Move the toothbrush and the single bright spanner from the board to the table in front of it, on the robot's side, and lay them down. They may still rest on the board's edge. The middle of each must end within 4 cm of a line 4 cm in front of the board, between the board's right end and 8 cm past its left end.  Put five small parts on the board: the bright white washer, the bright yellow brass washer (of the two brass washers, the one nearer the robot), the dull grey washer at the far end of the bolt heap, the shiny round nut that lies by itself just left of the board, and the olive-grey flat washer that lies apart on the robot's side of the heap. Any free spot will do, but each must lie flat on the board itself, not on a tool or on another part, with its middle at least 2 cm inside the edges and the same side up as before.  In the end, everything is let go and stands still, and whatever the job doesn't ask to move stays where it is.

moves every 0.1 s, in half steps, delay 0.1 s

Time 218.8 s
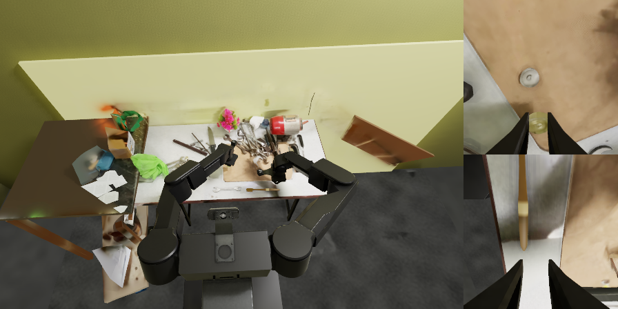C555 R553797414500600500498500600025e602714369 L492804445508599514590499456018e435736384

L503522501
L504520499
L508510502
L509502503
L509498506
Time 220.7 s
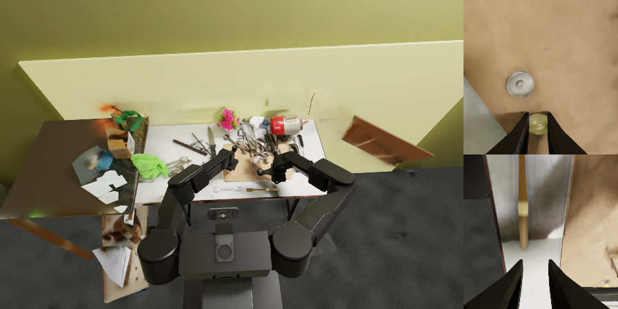C555 R553797414500600500498500600025e602714369 L492812444507599515590500456017e437739383

L502494503
L498494504
L496496505
L496496505
L496496505
L497498502
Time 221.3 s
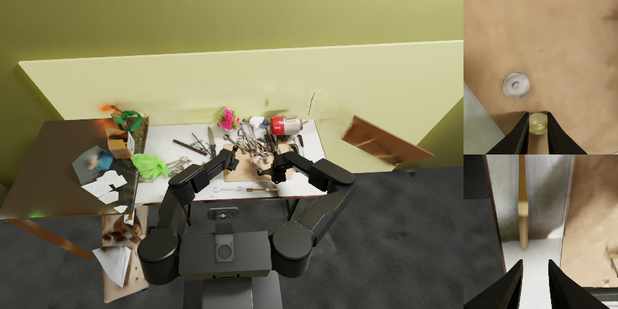C555 R553797414500600500498500600025e602714369 L493811444507599515589500455017e438739383

hold
hold
hold
L500500500500500500517
L500500500500500500517
L500500500500500500512
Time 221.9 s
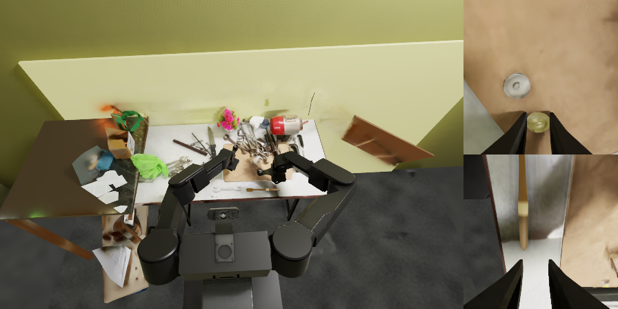C555 R553797414500600500498500600025e602714369 L493811444507599515589500455032e438739383

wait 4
L499490503
L499482506
L494466509
L492454510502502499500
L463458510502510499500
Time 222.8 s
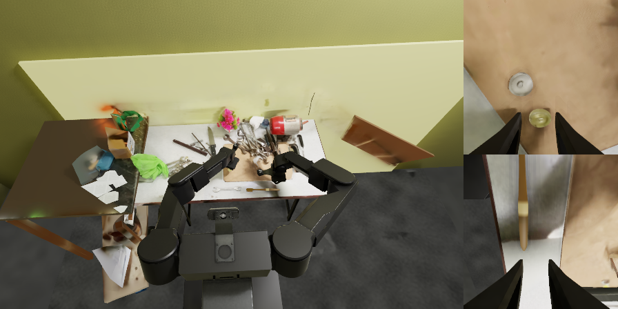C555 R553797414500600500498500600025e602714369 L492807445507599515589501454033e434737383

L433468508499514498500
L386484505500516500500
L363494499500520500500
L346498496497526499500
L345496497497528499500
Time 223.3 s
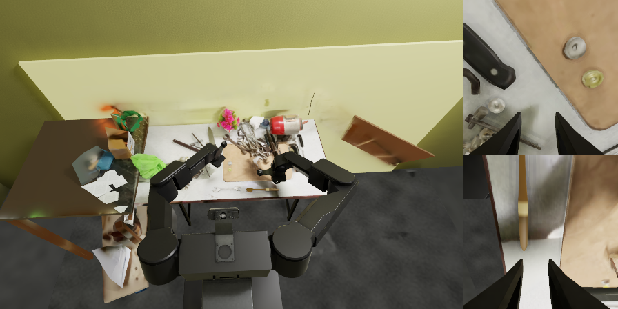C555 R553797414500600500498500600025e602714369 L467803445510599513578500437033e416733381

L357494501501524502500
L367498498499520503500
L402506497497512502500
L423510500499504503500e473500484
L459516496e485510488
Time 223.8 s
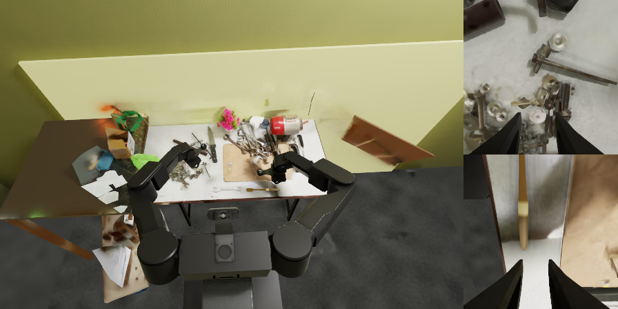C555 R553797414500600500498500600025e602714369 L441802445510599511564502423033e399728377

L485522491
L494538480
L495544477
L495536482
L495528484
